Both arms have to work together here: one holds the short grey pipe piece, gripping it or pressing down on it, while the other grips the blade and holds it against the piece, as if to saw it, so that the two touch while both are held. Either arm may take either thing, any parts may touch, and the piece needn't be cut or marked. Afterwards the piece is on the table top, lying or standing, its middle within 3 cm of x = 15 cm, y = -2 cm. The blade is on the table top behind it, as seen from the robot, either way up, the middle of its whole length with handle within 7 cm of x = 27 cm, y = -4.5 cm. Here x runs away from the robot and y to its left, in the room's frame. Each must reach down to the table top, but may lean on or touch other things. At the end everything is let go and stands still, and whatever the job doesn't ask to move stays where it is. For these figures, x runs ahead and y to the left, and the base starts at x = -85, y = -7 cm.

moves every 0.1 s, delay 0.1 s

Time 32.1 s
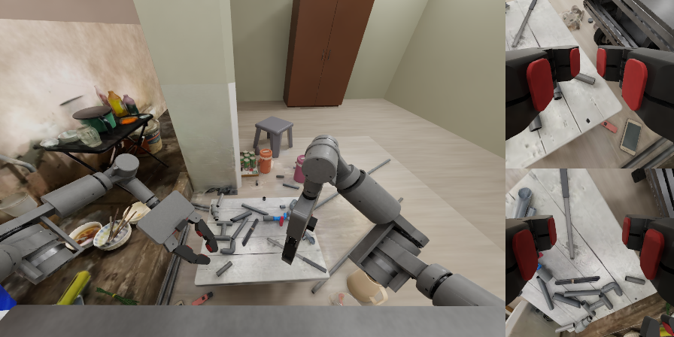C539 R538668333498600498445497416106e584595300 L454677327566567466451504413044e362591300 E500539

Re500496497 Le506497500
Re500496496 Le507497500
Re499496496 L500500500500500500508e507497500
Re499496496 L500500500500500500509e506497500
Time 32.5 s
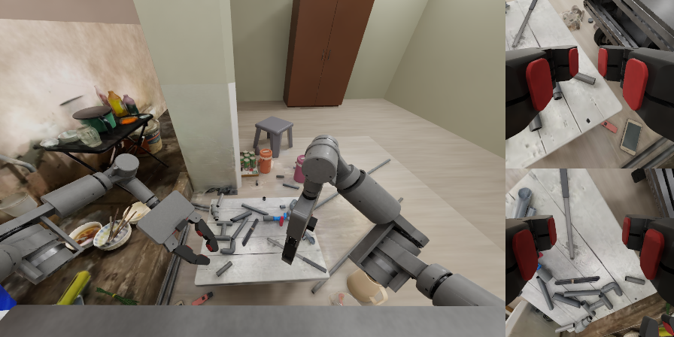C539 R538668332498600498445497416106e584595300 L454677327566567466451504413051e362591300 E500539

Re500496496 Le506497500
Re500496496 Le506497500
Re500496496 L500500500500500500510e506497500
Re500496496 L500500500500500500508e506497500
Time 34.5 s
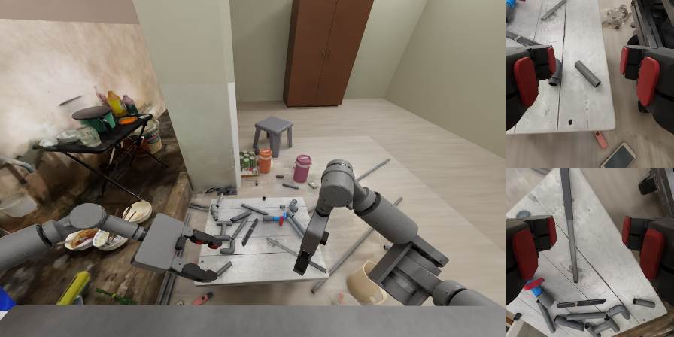C539 R551684328498600497445497416106e598607293 L457687326574567502499504400106e336599269 E500539

R515518495 L504511496499482500500
R514517496 L505510498500482500500
R512515496 L505509496501485500500
R511513497 L504509497501486500500
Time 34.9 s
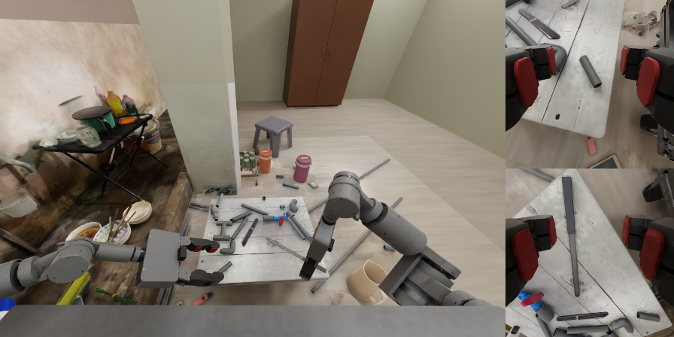C539 R557692326498600497446497416106e604612289 L458692326571567521526503404106e331600257 E500539

R508510497 L504504498501489500500
R507508498 L508500495501491499500
R505505499 L508498495501494499500
R503503499 L505497498501497499500
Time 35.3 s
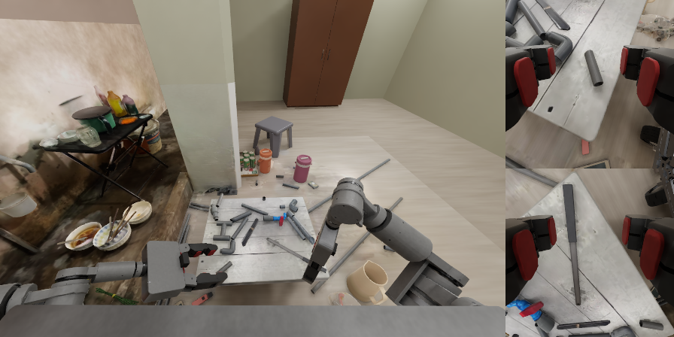C539 R561696325498600497446497416106e607614286 L459696327566567533542504409106e329597257 E500539

R501502499 L503497498
L503497497
L503497497
L503497497
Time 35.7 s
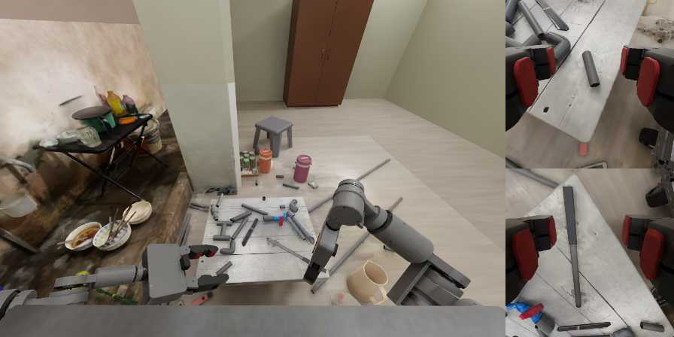C539 R561696325498600497446497416106e608615286 L460696326566567534543504410106e329598256 E500539

L501498498
hold
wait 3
L501503499500500500460
L502506499500499500460
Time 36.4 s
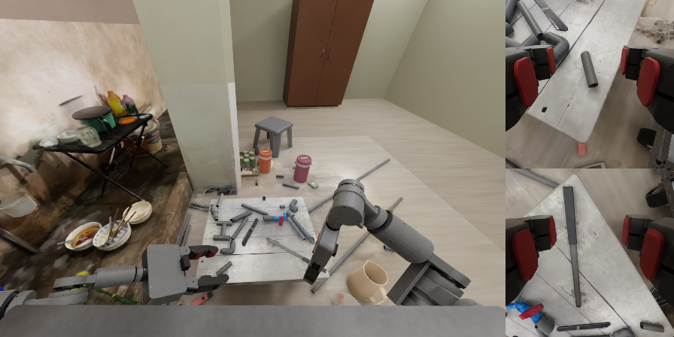C539 R561696325498600497446497416106e608615286 L460695325566567534543503410083e329599255 E500539

L503511499500498500485
L504515498500497500487
L503516498500497500518
L502516499500497500500
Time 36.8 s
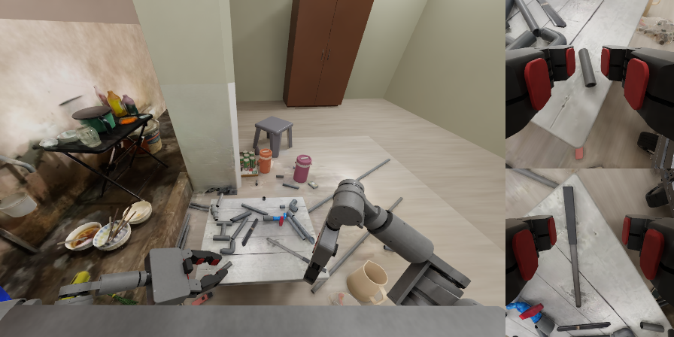C539 R561696325498600497446497416106e608615286 L462700324566566536546503411046e332604252 E500539

L501511500
L501507499500499500511
L501505500500499500505e504507492
L500504500e503505494
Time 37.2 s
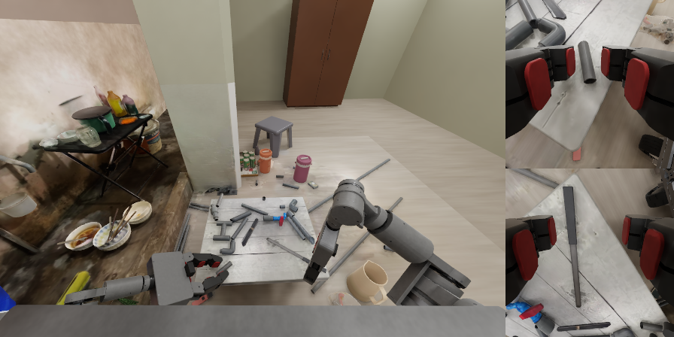C539 R561696325498600497446497416106e608615286 L462704325564566538549503413047e334609248 E500539

L500504499
L500504500500500500507
hold
hold
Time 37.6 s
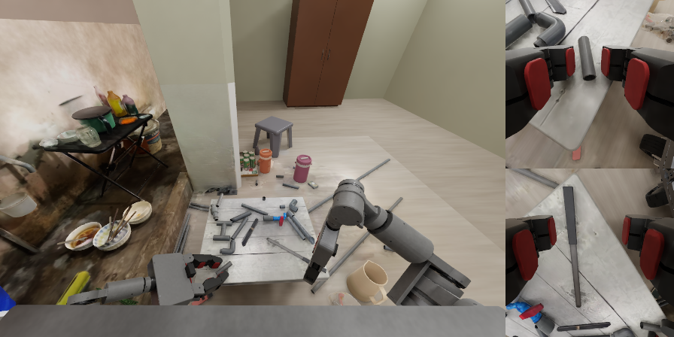C539 R561696325498600497446497416106e608615286 L462707325564567539549503413048e335610246 E500539

hold
L500499500500500500507
L500499500500500500509
hold
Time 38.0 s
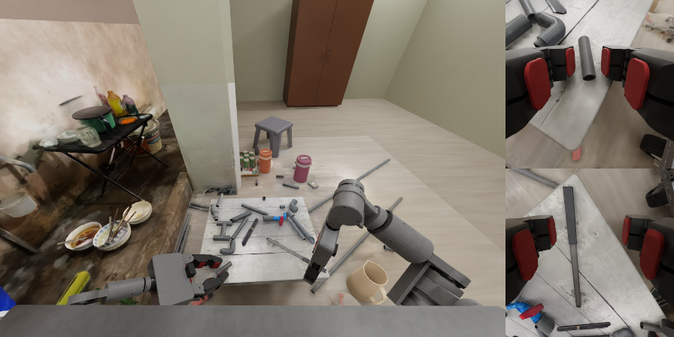C539 R561696325498600497446497416106e608615286 L462707325564567539549503413050e335610246 E500539

hold
hold
L500500500500500500509
L500500499500500500508
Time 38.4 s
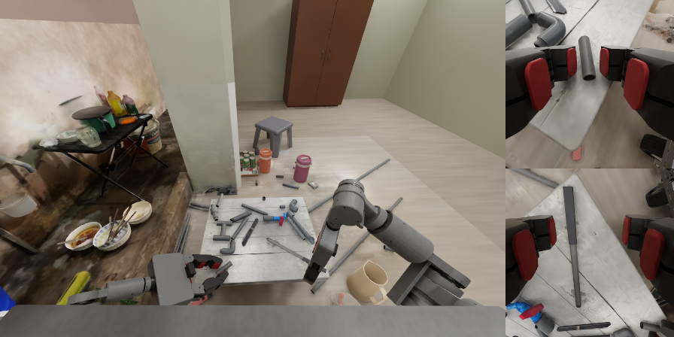C539 R561696325498600497446497416106e608615286 L461707325564567539549503413048e335610246 E500539

hold
hold
L500500500500500500505
L500500500500500500512
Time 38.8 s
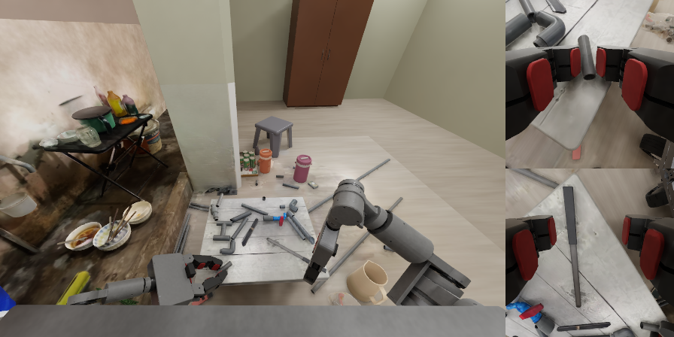C539 R561696325498600497446497416106e608615286 L461707325564567539549503413040e335611246 E500539

L500500500500500500507
hold
hold
L500500500500500500507
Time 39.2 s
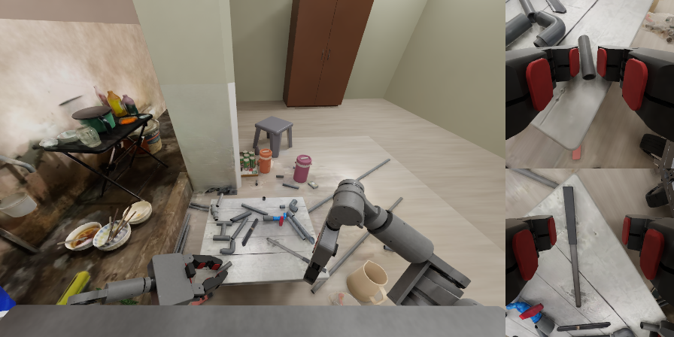C539 R561696325498600497446497416106e608615286 L461707325564567539549503413037e335611246 E500539

L500499501500500500510
hold
hold
hold
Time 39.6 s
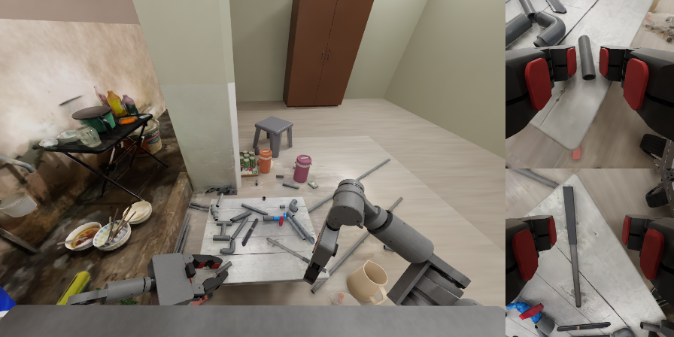C539 R561696325498600497446497416106e608615286 L461707325564567539549503413035e335610246 E500539

L500500500500500500508
L500500500500500500509
hold
hold
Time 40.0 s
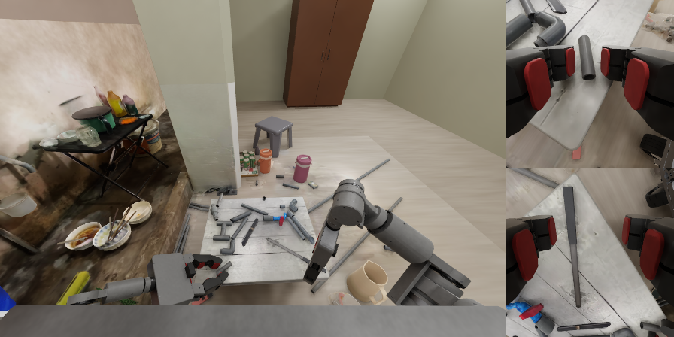C539 R561696325498600497446497416106e608615286 L461707325564567539549503413045e335610246 E500539

hold
L500500500500500500509
L500500500500500500508
hold
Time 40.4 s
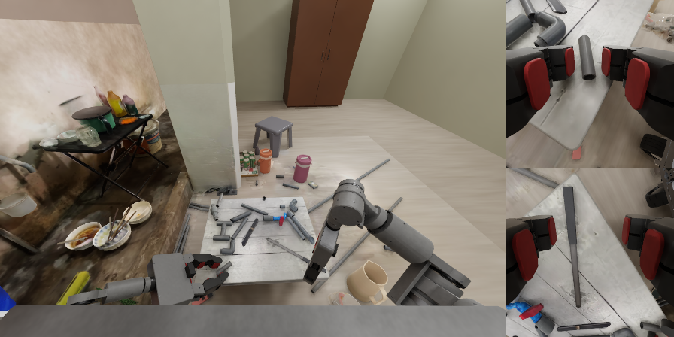C539 R561696325498600497446497416106e608615286 L461707325564567539549503413050e335610246 E500539

hold
L500499500500500500505
L500499500500500500511
L500500500500500500507
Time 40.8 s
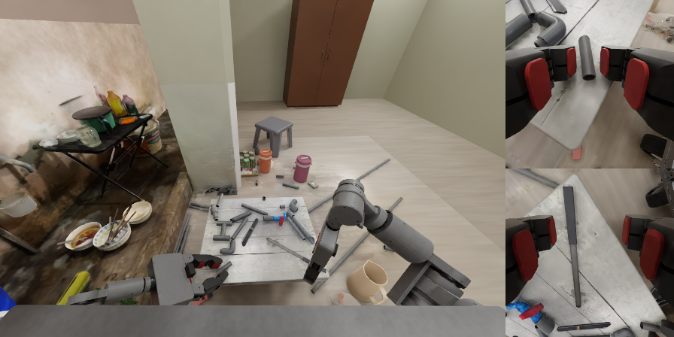C539 R561696325498600497446497416106e608615286 L461707325564567539549504413048e335610246 E500539

hold
hold
L500499500500500500507
L500499500500500500512
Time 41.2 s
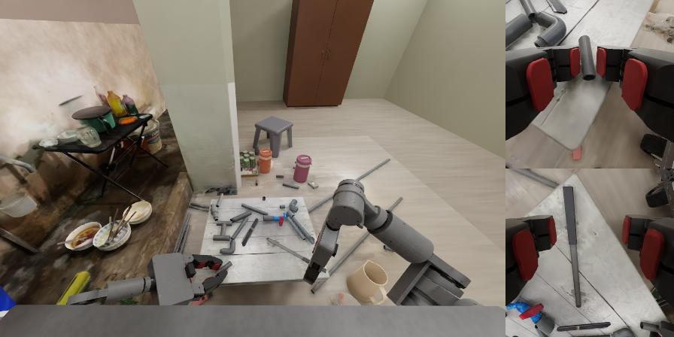C539 R561696325498600497446497416106e608615286 L461707325564567539549504413042e335610246 E500539

hold
hold
hold
L500500500500500500508
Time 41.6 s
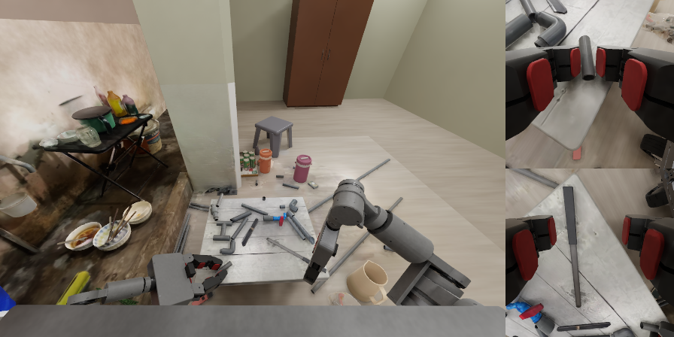C539 R561696325498600497446497416106e608615286 L461707325564567539549504413039e335610246 E500539

L500500500500500500508
L500500500500500500492
L500501500500500500492
L500502500500500500492
